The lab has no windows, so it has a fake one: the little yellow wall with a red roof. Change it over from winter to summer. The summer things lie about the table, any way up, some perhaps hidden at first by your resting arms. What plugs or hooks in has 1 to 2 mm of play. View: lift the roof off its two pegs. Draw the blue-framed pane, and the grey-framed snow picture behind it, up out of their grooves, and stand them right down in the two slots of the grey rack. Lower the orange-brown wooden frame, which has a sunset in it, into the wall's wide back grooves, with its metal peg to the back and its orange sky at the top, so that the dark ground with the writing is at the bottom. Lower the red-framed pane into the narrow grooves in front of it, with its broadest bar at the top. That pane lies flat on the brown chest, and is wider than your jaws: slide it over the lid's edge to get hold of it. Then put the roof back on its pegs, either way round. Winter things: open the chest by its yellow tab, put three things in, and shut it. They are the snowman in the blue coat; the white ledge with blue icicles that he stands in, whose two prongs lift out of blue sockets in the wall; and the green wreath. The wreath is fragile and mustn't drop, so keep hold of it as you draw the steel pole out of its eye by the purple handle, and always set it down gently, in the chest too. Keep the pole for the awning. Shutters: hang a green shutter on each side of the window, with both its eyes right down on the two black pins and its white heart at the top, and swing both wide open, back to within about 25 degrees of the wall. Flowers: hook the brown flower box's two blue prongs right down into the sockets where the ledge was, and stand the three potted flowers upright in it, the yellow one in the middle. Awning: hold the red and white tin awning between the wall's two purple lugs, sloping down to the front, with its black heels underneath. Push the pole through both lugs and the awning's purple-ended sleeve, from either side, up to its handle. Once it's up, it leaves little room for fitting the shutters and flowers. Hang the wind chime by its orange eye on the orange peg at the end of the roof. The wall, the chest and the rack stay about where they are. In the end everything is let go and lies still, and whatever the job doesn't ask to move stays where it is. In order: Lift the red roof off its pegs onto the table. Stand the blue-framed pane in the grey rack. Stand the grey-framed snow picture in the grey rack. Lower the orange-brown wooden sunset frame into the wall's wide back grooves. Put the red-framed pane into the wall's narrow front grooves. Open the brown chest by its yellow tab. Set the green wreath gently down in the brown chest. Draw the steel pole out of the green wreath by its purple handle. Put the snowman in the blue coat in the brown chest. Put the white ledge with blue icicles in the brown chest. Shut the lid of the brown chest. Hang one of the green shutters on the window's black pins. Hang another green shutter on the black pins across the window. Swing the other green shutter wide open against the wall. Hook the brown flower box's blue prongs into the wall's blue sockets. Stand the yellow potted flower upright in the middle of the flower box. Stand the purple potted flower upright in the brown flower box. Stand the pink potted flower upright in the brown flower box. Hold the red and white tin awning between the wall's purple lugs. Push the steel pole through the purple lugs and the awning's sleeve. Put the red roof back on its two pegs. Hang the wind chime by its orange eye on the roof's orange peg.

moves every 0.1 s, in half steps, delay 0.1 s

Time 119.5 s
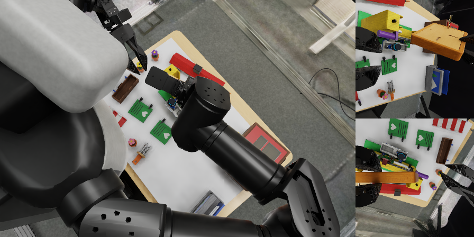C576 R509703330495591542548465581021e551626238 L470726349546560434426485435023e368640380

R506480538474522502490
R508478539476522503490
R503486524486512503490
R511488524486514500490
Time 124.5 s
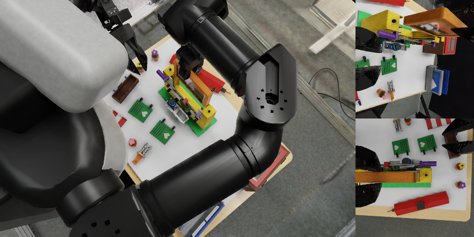C576 R512707340499600500576500565021e538611279 L470726349546560434426485435023e368640380

R496506499e493470507
R506502499
R503504499
R497506501
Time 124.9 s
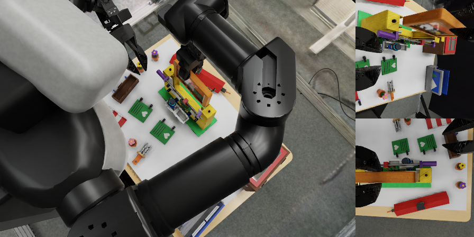C576 R512708340499600500576500565021e537608279 L470726349546560434426485435023e368640380

R497506501
R497506501e494484506
R496506499e493482507
R503508499
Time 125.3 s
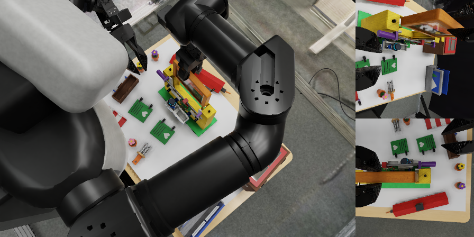C576 R511709340499600500576501565021e537607280 L470726349546560434426485435023e368640380

R500512500
R498510499
R498514499
R497518501
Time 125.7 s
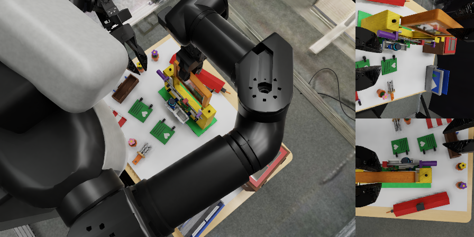C576 R512710340499600500576501565021e536607280 L470726349546560434426485435023e368640380

R497518501
R497518501
R498518499
R498518499
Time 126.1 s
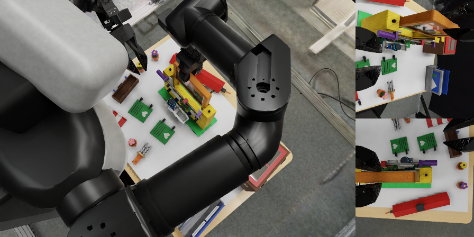C576 R512713340499600500576501565021e536608280 L470726349546560434426485435023e368640380

R498518499
R498518499
R498518499
R497518501
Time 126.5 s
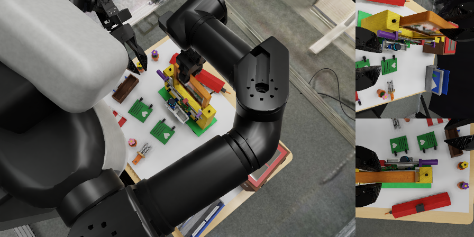C576 R512715340499600500576501565021e536610281 L470726349546560434426485435023e368640380

R497518501
R498518499
R498518499
R498518499
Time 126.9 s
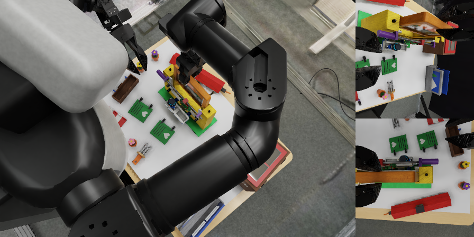C576 R512718340499600500576501565021e536611281 L470726349546560434426485435023e368640380

R497518498
R497518498
R497518501
R497518501
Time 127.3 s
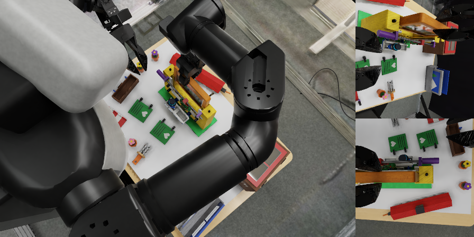C576 R512720340499600500576500565021e536613281 L470726349546560434426485435023e368640380

R497518498
R497518498
R498518499
R498518499
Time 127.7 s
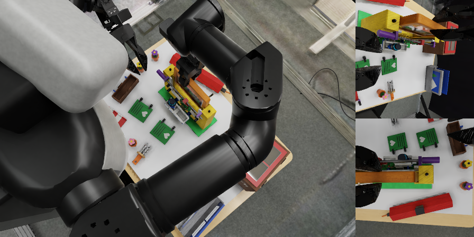C576 R512723340499600500576500565021e535615281 L470726349546560434426485435023e368640380

R497518498
R497518498
R498518499e498524499
R498518499e498526499
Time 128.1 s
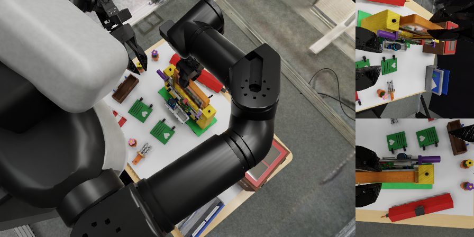C576 R512726340500600500575500566021e535616282 L470726349546560434426485435023e368640380

R497516498
R498516499
R498518499
R498518499
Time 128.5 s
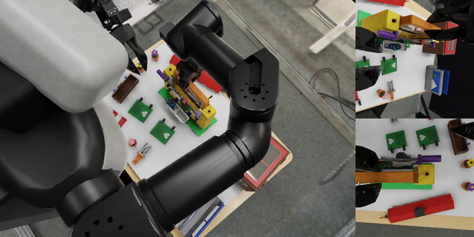C576 R512728340499600500576501565021e535619281 L470726349546560434426485435023e368640380

R498518499
R498518499
R497518498
R497518498
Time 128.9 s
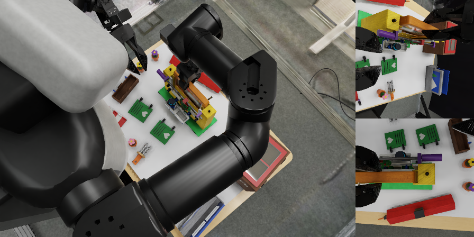C576 R512731340499600500576501565021e535621282 L470726349546560434426485435023e368640380

R498518499e497526498
R498518499e497526498
R497518498
R497516498
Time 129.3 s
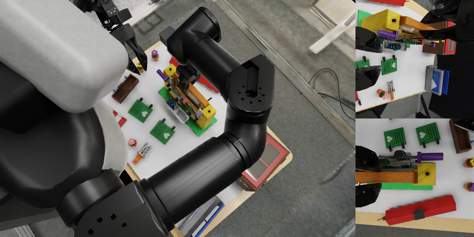C576 R512733340500600500576500565021e534624281 L470726349546560434426485435023e368640380

R497516498
R498518499
R498520499
R497518498
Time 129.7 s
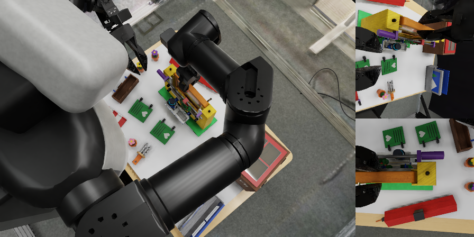C576 R512736340499600500576501565021e534626281 L470726349546560434426485435023e368640380

R497516498
R497518498e495524497
R497516498e496526495
R497512498
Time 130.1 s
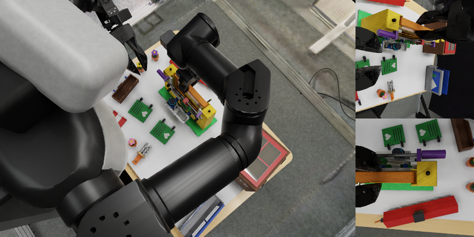C576 R512738340500600500575500566021e533628281 L470726349546560434426485435023e368640380

R497510498
R497508498
R497506498
R497504498
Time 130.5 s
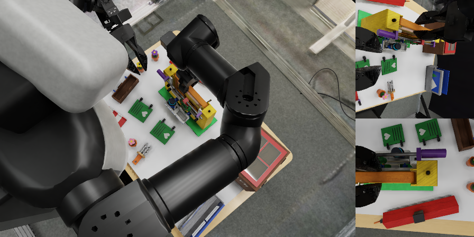C576 R512739340500600500576500565021e533630281 L470726349546560434426485435023e368640380

R497504498
R497504498
R497504498
R497502498
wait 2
R498500499499498502514
R498500499499498502514
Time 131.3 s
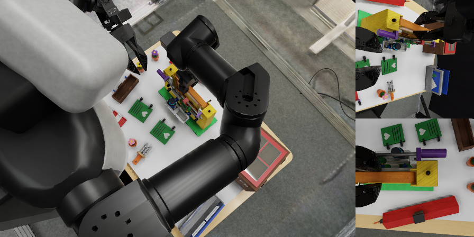C576 R511740340499600500575501566022e533630281 L470726349546560434426485435023e368640380

R500500500498500499512
R501498503501500498505
hold
hold
